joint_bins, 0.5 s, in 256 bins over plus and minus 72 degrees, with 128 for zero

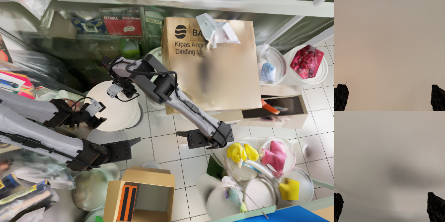R joints 45 168 126 -49 -15 -83, 319 160 -174, -19 18 -97, 78 63 -4, 84. L joints 39 134 35 5 20 93, 202 314 -167, 18 -32 -93, -81 -58 4, 84. Camera 57 1 564, 15 -10 -98, -15 -99 7

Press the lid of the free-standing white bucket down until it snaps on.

128 133 130 131 128 127 228 127 138 131 134 128 127 229
